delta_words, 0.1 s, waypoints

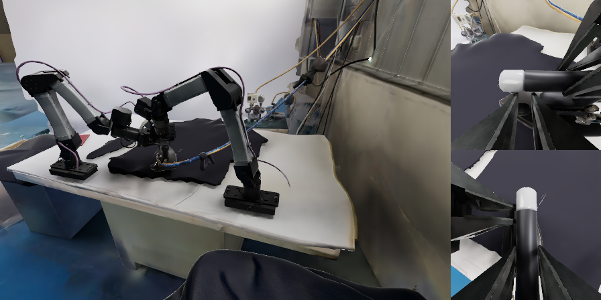R -266 448 884, -13 85 52, 97 0 24, 31. L -308 464 935, 88 40 25, 28 0 -96, 18. Camera 595, 0 48 88, 100 0 0

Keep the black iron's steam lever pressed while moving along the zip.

R right 1 up 8 away 21 tipaway 1 ccw 1 close 31 L right 4 down 2 away 21 tipaway 1 tipleft 1 close 1
